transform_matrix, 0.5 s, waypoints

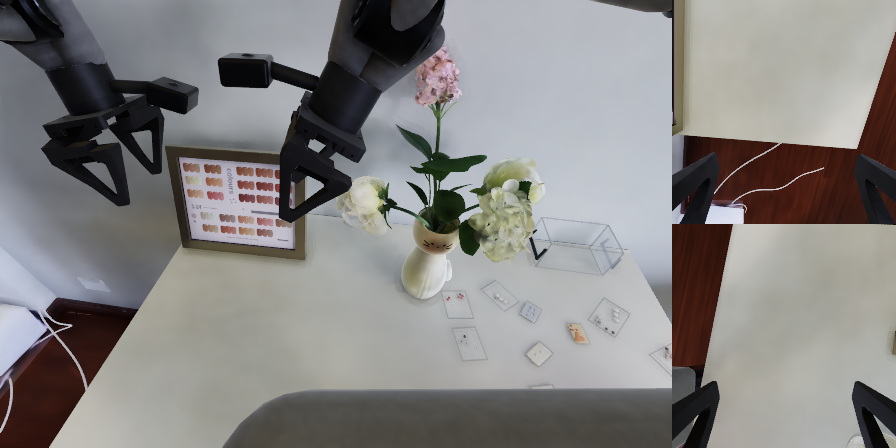R 345 108 339, -20 49 -85, 98 3 -22, 86. L 399 312 313, -21 -15 -97, -98 -2 22, 86. Base. Camera 65 61 574, 70 0 -72, 0 -100 0
right matrix: 0.084 0.976 -0.203 0.345 0.870 0.028 0.492 0.108 0.486 -0.218 -0.846 0.339; gripper: 0.086
left matrix: 0.050 -0.976 -0.213 0.399 -0.989 -0.018 -0.150 0.312 0.142 0.218 -0.966 0.313; gripper: 0.086
base: 0.000 0.000 0.000

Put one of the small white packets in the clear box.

right matrix: 0.084 0.976 -0.201 0.345 0.870 0.026 0.493 0.108 0.487 -0.217 -0.846 0.339
left matrix: 0.048 -0.976 -0.213 0.399 -0.989 -0.016 -0.149 0.312 0.142 0.218 -0.966 0.313
base: -0.005 -0.025 0.032
